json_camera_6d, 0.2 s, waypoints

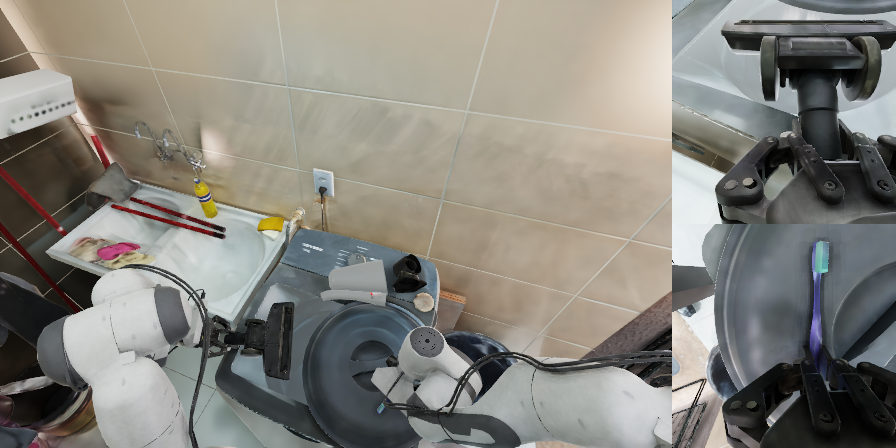R 195 463 950, 1 63 78, -70 -55 46, 13. L -342 398 1109, 79 33 51, 1 83 -56, 40. Camera 1034, -3 -70 -71
{"right": {"position": [0.195, 0.463, 0.950], "rotation": [-0.715, 0.548, -0.435, -0.700, -0.551, 0.455], "gripper": 0.013}, "left": {"position": [-0.342, 0.398, 1.109], "rotation": [0.610, -0.446, -0.655, 0.011, 0.831, -0.555], "gripper": 0.040}}

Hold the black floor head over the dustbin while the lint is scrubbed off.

{"right": {"position": [0.195, 0.462, 0.949], "rotation": [-0.714, 0.547, -0.436, -0.700, -0.551, 0.455], "gripper": 0.004}, "left": {"position": [-0.342, 0.397, 1.109], "rotation": [0.611, -0.445, -0.655, 0.010, 0.832, -0.555], "gripper": 0.006}}
